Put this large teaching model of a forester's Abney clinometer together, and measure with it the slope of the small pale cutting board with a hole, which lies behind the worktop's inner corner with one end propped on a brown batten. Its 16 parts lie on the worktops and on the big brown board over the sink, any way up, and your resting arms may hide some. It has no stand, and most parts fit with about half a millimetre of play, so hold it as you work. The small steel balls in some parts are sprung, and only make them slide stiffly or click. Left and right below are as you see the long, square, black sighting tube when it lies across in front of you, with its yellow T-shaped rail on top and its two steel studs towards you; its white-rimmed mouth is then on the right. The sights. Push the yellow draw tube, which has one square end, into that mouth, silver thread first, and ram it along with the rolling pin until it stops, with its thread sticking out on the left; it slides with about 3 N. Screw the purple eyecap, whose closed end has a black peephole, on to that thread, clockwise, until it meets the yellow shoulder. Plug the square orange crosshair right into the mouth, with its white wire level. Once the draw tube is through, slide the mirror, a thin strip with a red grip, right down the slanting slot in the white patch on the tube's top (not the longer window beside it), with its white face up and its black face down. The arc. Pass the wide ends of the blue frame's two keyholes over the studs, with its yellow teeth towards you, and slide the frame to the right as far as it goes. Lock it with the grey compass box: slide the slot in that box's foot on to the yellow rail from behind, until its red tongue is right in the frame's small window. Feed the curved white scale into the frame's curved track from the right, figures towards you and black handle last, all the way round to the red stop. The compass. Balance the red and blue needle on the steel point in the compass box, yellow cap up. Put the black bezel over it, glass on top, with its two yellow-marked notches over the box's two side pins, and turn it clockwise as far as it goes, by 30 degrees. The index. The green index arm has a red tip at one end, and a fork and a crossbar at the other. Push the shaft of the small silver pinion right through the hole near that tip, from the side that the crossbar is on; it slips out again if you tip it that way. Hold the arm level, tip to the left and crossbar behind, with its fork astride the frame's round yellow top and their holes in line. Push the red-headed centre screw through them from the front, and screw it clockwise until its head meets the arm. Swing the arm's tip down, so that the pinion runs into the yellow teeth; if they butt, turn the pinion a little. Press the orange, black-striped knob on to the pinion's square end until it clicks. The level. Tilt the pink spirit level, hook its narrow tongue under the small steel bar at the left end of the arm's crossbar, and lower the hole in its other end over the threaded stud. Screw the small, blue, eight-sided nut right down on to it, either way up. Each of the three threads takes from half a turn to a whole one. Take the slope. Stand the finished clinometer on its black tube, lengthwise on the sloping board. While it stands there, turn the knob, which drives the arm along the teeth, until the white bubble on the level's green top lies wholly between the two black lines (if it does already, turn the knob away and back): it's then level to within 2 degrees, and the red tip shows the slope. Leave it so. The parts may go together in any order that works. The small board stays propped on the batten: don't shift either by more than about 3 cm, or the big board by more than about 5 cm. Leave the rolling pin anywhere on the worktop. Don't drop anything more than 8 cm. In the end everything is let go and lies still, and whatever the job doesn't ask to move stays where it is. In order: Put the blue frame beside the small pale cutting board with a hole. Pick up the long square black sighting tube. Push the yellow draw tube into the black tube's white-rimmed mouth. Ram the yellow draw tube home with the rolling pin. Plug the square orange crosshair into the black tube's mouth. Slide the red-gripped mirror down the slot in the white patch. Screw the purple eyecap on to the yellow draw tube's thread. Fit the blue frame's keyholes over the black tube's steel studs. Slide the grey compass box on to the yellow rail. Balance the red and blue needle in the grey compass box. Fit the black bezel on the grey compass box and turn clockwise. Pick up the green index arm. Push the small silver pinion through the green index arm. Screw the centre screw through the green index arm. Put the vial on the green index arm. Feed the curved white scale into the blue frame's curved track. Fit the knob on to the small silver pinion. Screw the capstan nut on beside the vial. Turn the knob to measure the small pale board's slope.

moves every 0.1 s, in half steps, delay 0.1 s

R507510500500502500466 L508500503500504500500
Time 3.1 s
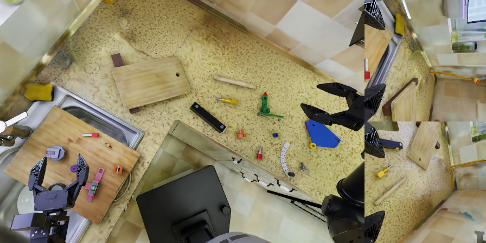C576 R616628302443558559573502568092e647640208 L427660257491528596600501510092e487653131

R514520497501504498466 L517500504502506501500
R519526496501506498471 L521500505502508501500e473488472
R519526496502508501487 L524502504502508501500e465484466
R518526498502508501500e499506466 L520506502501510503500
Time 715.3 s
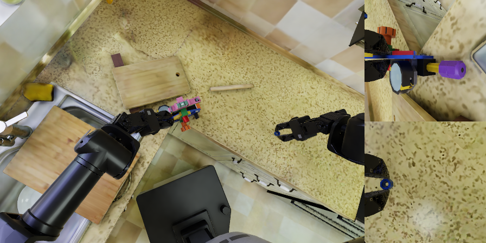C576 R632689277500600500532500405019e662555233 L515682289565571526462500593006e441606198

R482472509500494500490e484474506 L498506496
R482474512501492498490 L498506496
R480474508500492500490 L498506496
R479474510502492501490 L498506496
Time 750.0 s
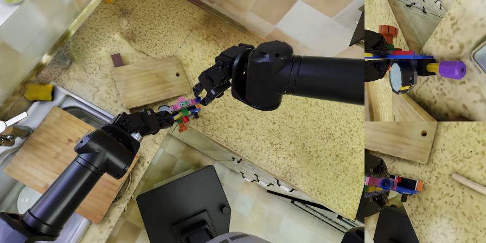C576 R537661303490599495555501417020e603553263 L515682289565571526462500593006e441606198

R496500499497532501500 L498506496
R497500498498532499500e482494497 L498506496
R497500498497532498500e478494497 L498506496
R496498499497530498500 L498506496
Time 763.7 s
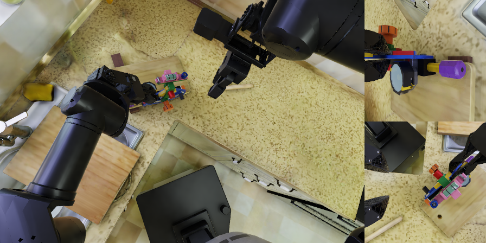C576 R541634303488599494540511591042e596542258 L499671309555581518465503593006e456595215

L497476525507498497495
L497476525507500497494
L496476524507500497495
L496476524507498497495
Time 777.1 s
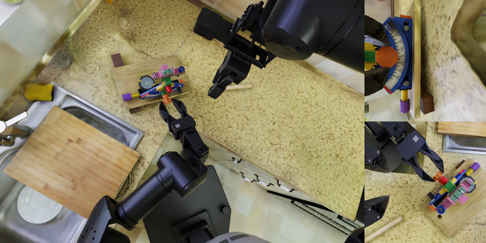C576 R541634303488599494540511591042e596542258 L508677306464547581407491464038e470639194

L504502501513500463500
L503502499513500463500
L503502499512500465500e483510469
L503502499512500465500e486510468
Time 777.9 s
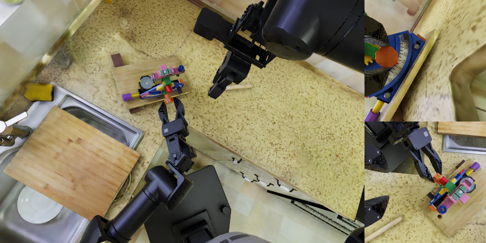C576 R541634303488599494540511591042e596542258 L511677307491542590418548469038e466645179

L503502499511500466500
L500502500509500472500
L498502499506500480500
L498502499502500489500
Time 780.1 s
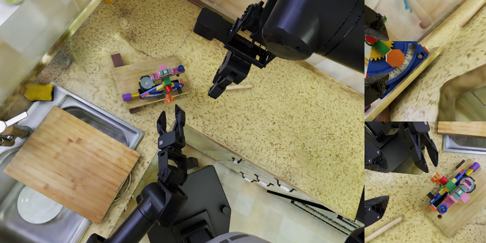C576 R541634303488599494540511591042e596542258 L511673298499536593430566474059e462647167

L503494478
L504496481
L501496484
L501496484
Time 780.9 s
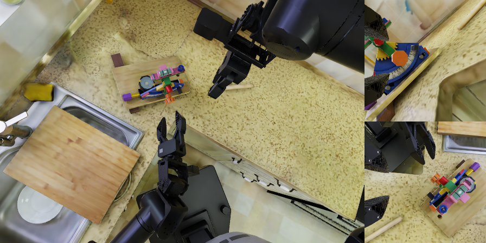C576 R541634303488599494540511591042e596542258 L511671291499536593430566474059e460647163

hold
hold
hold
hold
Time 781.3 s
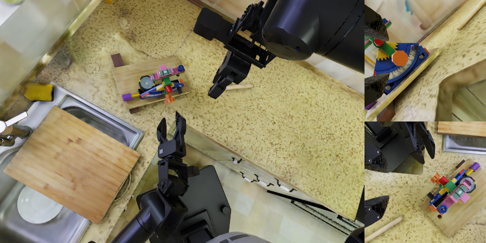C576 R541634303488599494540511591042e596542258 L511671291499536593430566474059e460647163

hold
hold
hold
hold
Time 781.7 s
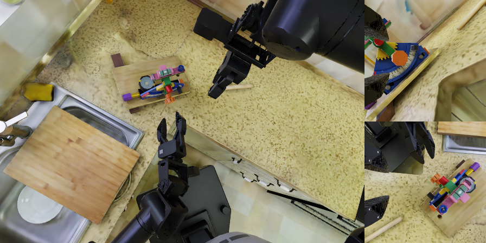C576 R541634303488599494540511591042e596542258 L511671291499536593430566474059e460647162

hold
hold
hold
hold
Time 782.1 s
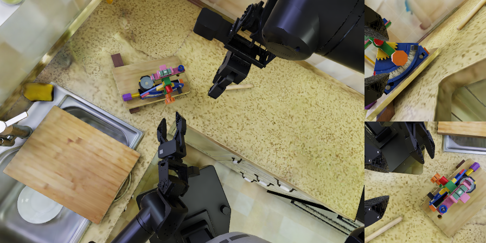C576 R541634303488599494540511591042e596542258 L511671291499536593430566474059e460647162

hold
hold
hold
hold
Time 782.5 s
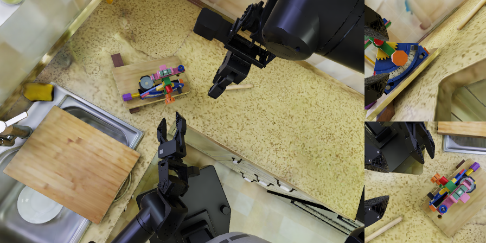C576 R541634303488599494540511591042e596542258 L511671291499536593430566474059e460647162

done
